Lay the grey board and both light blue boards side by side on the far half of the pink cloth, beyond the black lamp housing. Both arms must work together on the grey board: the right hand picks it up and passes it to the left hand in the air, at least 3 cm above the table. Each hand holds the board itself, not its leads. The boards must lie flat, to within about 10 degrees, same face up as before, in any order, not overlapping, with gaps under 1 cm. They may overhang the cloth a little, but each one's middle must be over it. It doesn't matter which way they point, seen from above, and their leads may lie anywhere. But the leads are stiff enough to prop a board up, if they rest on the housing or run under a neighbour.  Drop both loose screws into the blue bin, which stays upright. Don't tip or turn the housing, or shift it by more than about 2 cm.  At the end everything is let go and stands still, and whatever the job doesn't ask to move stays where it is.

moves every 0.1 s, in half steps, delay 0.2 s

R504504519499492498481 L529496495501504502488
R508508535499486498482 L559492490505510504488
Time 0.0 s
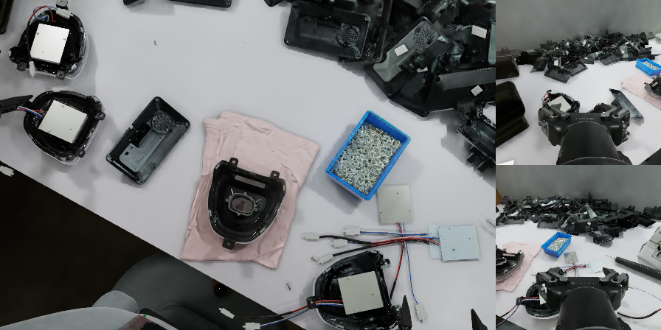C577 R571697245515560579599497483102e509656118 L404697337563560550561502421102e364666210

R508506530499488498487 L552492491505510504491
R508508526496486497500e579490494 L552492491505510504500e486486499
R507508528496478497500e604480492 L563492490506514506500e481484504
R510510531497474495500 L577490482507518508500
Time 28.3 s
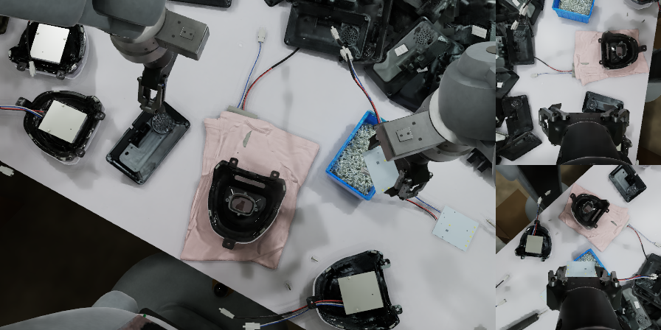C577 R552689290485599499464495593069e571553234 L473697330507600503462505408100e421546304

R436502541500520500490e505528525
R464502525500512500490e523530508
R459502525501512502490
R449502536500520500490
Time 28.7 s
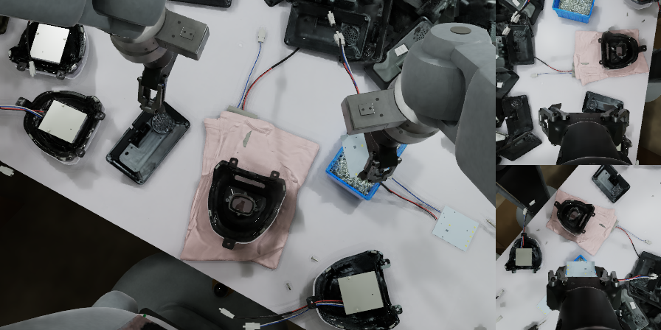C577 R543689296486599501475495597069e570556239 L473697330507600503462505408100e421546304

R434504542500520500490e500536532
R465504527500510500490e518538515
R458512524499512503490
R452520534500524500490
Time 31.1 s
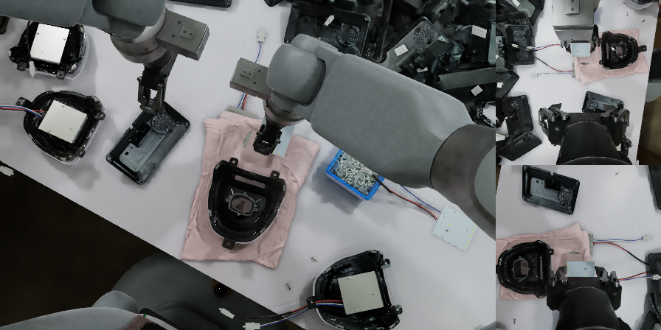C577 R508723314488599508528496596069e564592263 L473697330507600503462505408100e421546304

R497518502
R497514502
R498510501
R498508501
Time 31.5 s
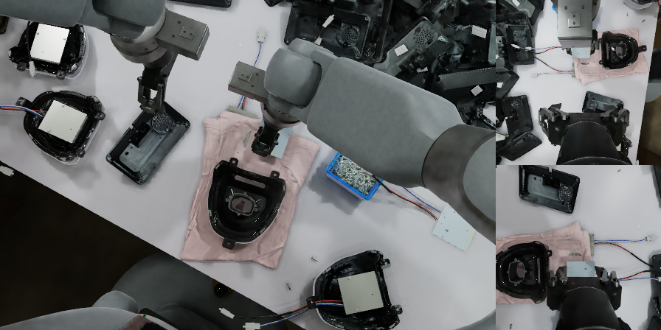C577 R507726315488599508528496596069e563595264 L473697330507600503462505408100e421546304

R497510502
R497508502
R498510501
R498510501
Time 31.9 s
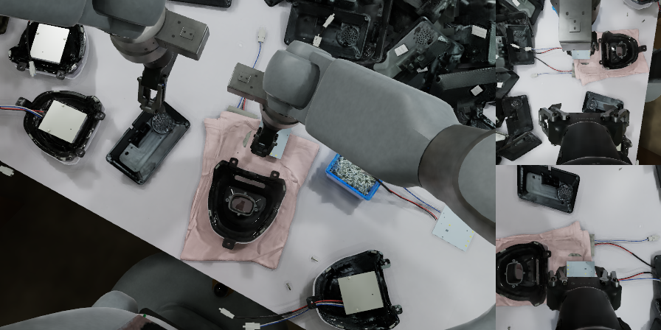C577 R507728315488599508528496596069e563596265 L473697330507600503462505408100e421546304

R498508501
hold
hold
hold
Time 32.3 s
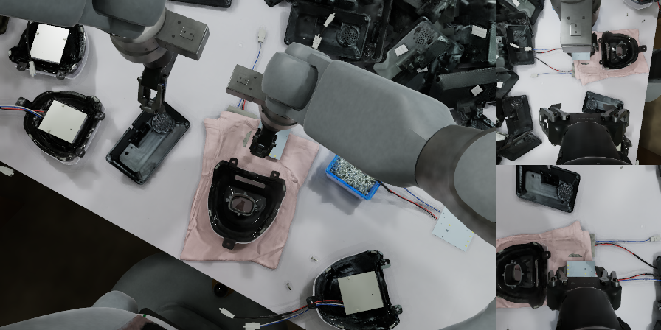C577 R506729315488599508528496596069e563597265 L473697330507600503462505408100e421546304

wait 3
R497504502
R493508504
R494512501
R498512501
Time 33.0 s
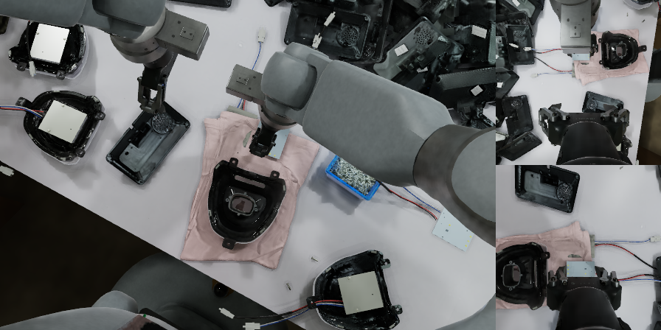C577 R506730315488599508528496596069e562598266 L473697330507600503462505408100e421546304

R500510500
R500506500
hold
hold
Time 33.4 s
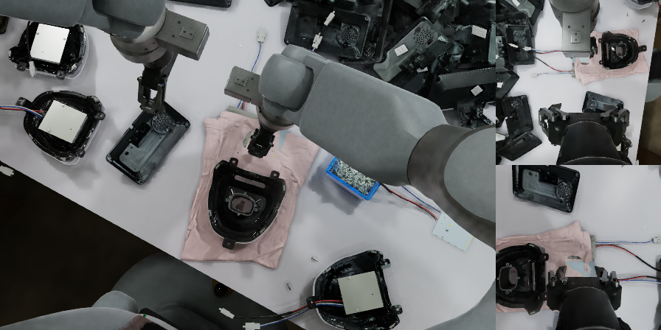C577 R506732315488599508528496596069e562599266 L473697330507600503462505408100e421546304

R500500500500502500514
R500500500500502500509
R500500500500500500507
hold
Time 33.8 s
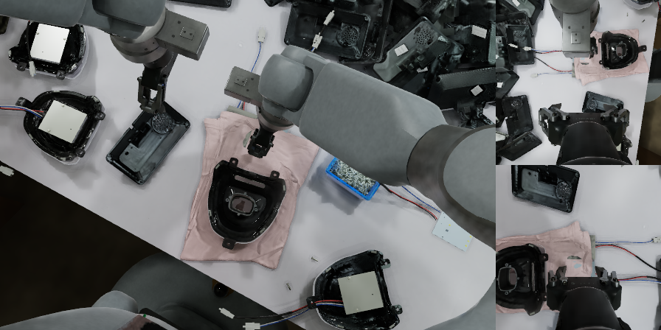C577 R506732315488599508529495596073e562600266 L473697330507600503462505408100e421546304

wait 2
R499498498
R500496500
R500480500
R503464501
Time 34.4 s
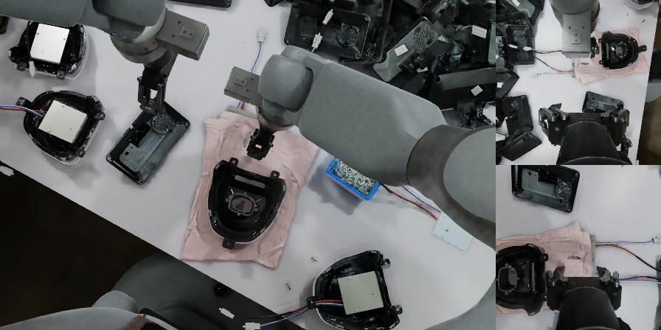C577 R505732315488599508528496596077e562599266 L473697330507600503462505408100e421546304

R507442501
R510426497
R506450499
R503484501
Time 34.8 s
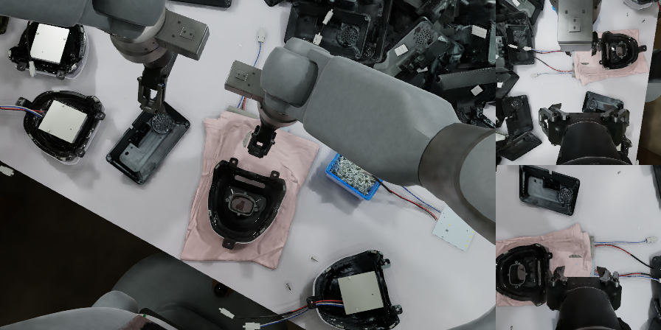C577 R506724315488599508529496596077e563594265 L473697330507600503462505408100e421546304

R500502496
hold
hold
R513470490
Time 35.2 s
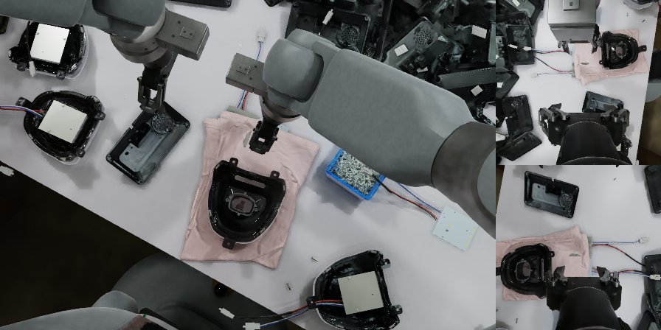C577 R506720315488599508529495596077e565589263 L473697330507600503462505408100e421546304

R524440482
R537430461501502497460
R539438430499502498460
R530462419497504495460
R525482426497506490467e499444473
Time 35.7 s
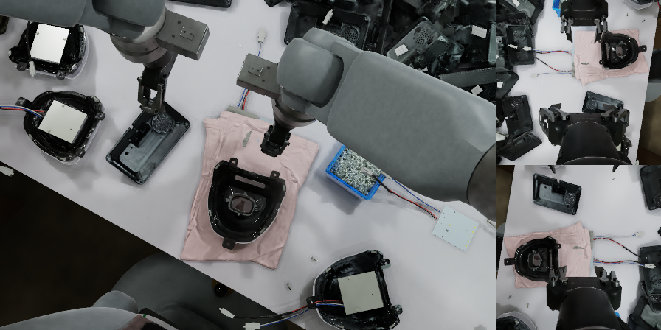C577 R512710308489599508530496595057e569581257 L473697330507600503462505408100e421546304

R518490426495506491479e484444484
R519492460498502492490
R515498457496502493500
R519498444496508489500e476460495
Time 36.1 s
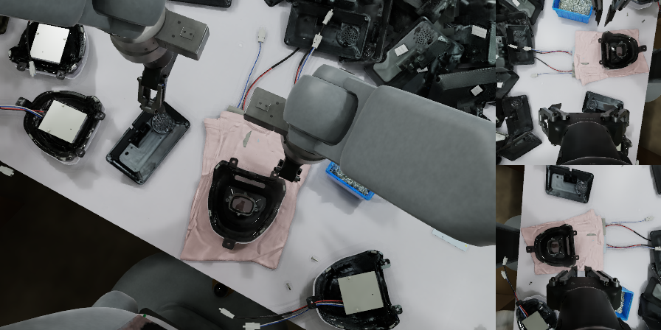C577 R516706294494600505534497594017e571571251 L473697330507600503462505408100e421546304

R516498438494508490500e466452496
R521498440495504487500
R523500434494508485500
R514500451494506490500e450458505
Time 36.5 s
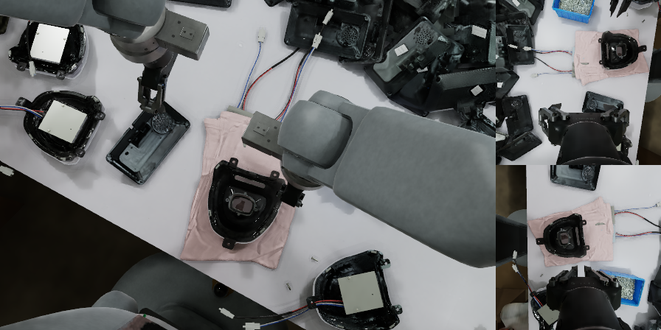C577 R519705283501600502539498592016e567565249 L473697330507600503462505408100e421546304

R515502457496504489500e450464510
R523504451496508484500
R521512440494508485500
R518516446493508488500e468494516
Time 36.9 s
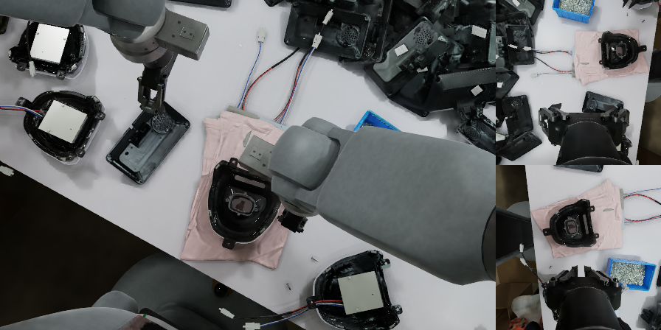C577 R522706273509600498544498590016e560559250 L473697330507600503462505408100e421546304

R514522455496504493500e473500517
R516524468
R513528470
R508532473
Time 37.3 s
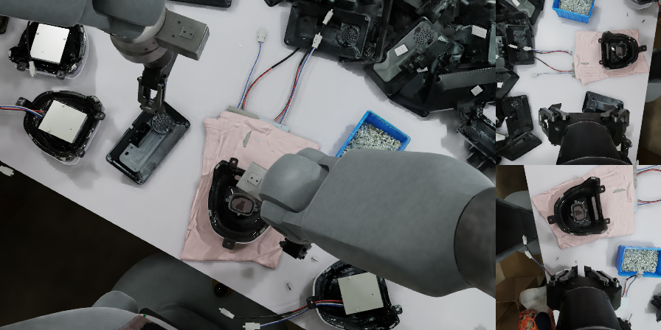C577 R525710264516599495548497588016e556558253 L473697330507600503462505408100e421546304

R507530480
R507528484
R504526491
R503526494
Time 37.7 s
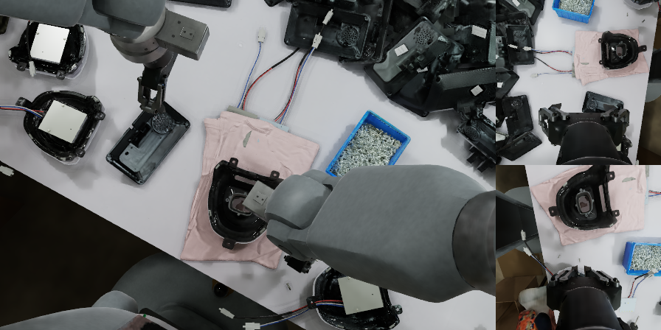C577 R527715259516598494548497588016e557562255 L473697330507600503462505408100e421546304

R503524498e515530510
R504522500e518530508
R502520499
R503518501
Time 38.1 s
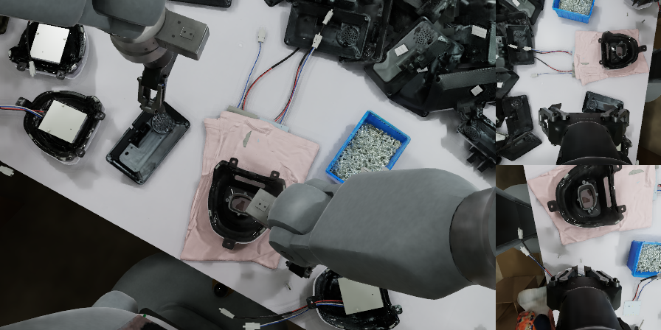C577 R528720257516598494548497588016e559567257 L473697330507600503462505408100e421546304

R503516501
R502514503
R501510502
R501510502
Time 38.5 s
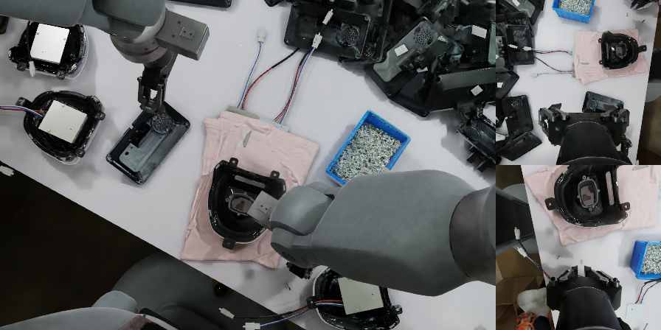C577 R529724257516598494548498588016e560571258 L473697330507600503462505408100e421546304

R501512502
R503512501e511518503
R503510501e512516500
R501506502
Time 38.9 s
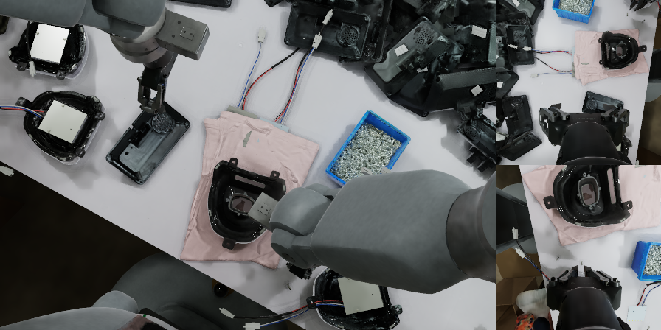C577 R529726257516598494548497588016e560572259 L473697330507600503462505408100e421546304

R500502504
R500500504
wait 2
R501506502
R501510502
R502512499
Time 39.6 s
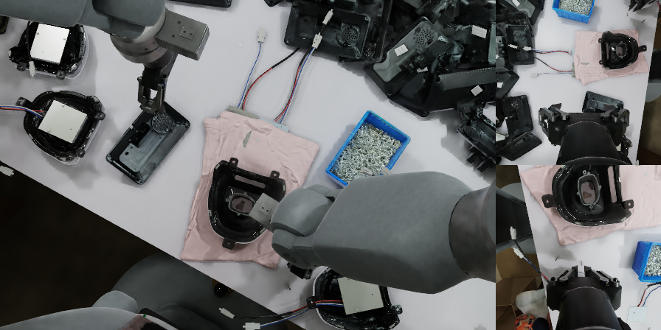C577 R529727257516598494548497588016e562574259 L473697330507600503462505408100e421546304

R502512499
R503512498
R503512501
R503512501
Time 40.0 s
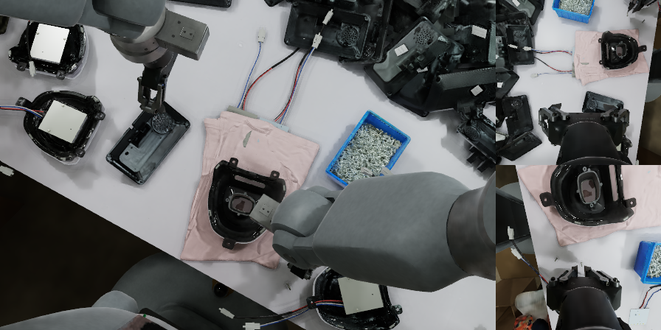C577 R529729257516599494548497588016e562576260 L473697330507600503462505408100e421546304

R503512501
R503512498
R502514499
R502510499e509514500
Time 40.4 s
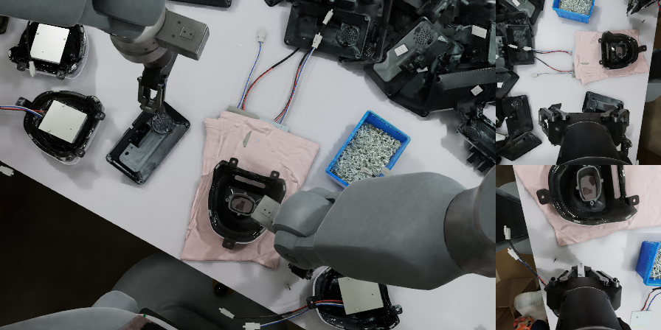C577 R530731257516599494548497588016e562578260 L473697330507600503462505408100e421546304

R500506500e509512500
R500504500
R500504500
R501506502
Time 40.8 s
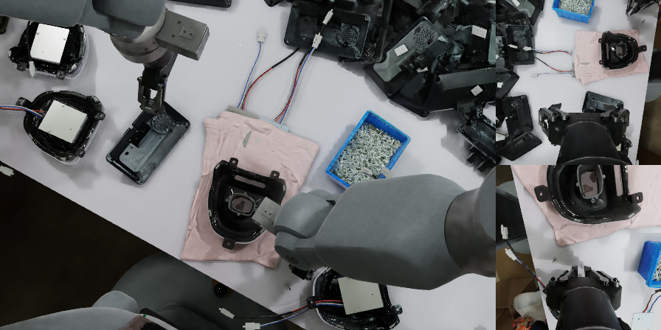C577 R530733257516598494548497588016e563580261 L473697330507600503462505408100e421546304

R500500500
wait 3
R501502502500500500492
R500504504500500500492
R501504502500500500488
R501502502500500500493
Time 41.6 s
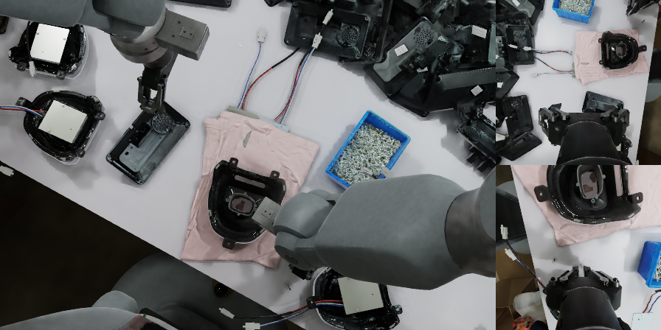C577 R530733257516598494548497588009e563580261 L473697330507600503462505408100e421546304

hold
hold
R500490504
R498478505
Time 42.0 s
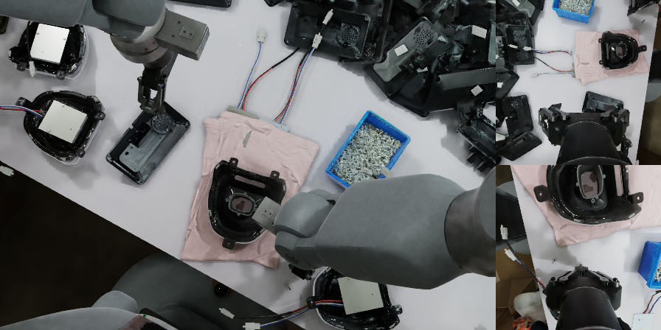C577 R530733257516599494548498588002e563580260 L473697330507600503462505408100e421546304

R494458506
R490446503
R493464504
R498486501
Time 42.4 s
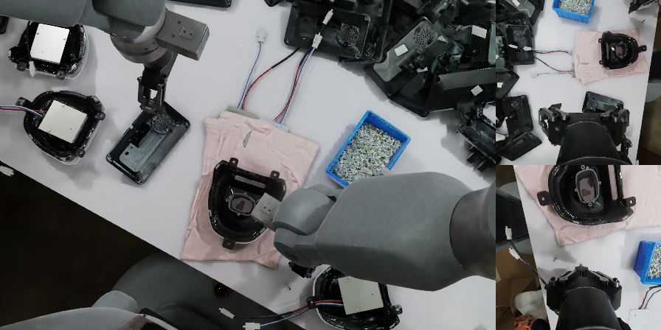C577 R530728257516598494548497588002e563577259 L473697330507600503462505408100e421546304

R500496496
hold
hold
hold
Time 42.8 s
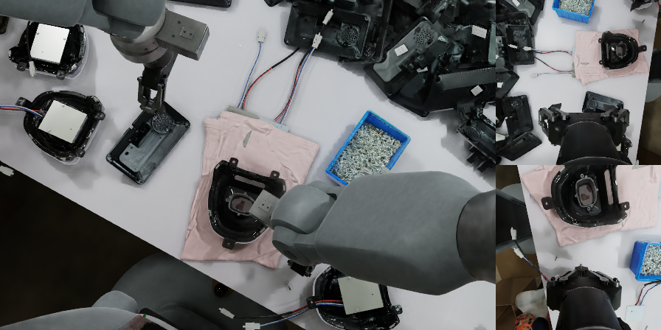C577 R529725258516599494548497588002e563572257 L473697330507600503462505408100e421546304

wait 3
R501476513500496500499
R503454526500492500499
R509446541504480500499
R513450543505470502499
R518460545504464503499e478448478
R524466551506464503499e481456479
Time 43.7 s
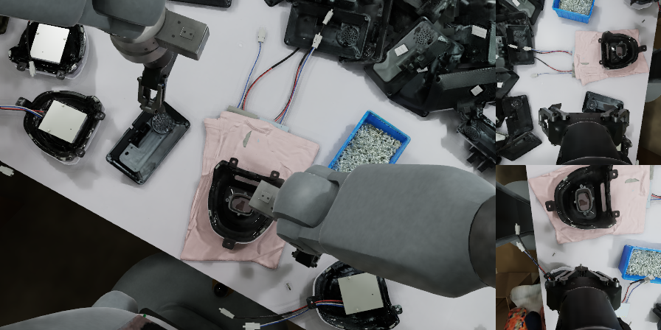C577 R531716263516599496538497593002e561565254 L473697330507600503462505408100e421546304

R533476555505464502499
R534482557505464502499
R537490557505464502499e524500482
R539494556505464502499e542512481
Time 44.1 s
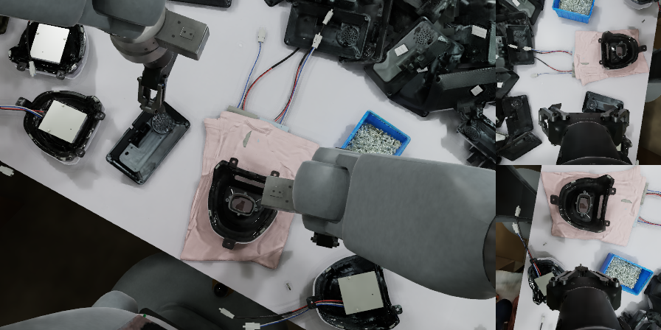C577 R536710272513599504510495599002e559557250 L473697330507600503462505408100e421546304

R531502551505466504499
R529506548505466504499
R531508542504464503499e545526486
R529510539504464503499e558536481
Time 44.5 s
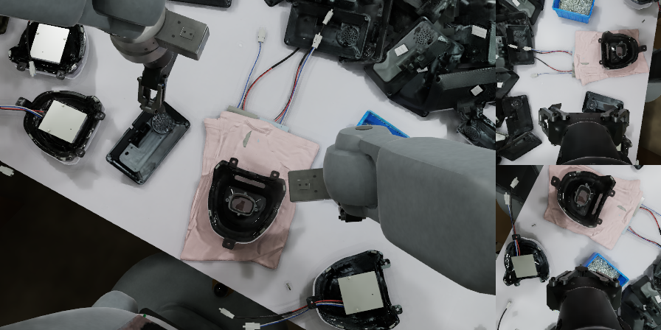C577 R544709283509599511482491598002e564558247 L473697330507600503462505408100e421546304

R517516534504466507499
R516514532505464504499
R518516529504464503499e534528490
R518516524504464503499e542534485
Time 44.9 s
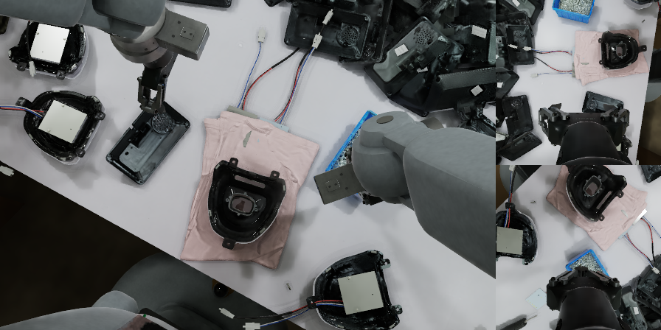C577 R550711291503599516456487589002e571562244 L473697330507600503462505408100e421546304

R511518519503474505499
R509518520504480503499
R512518516503490501499
R509518511e522530499
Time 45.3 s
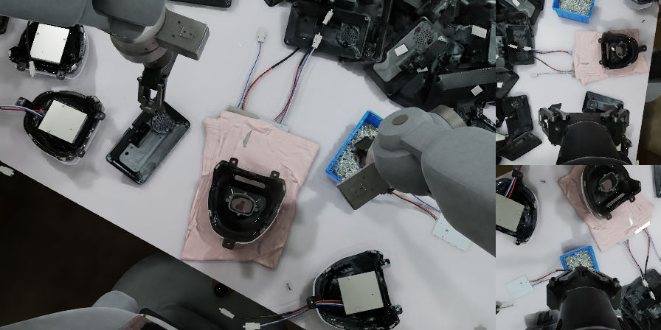C577 R554714297497598519436484575002e576567243 L473697330507600503462505408100e421546304

R506516510e524534498
R504516511
R504514511
R503514510
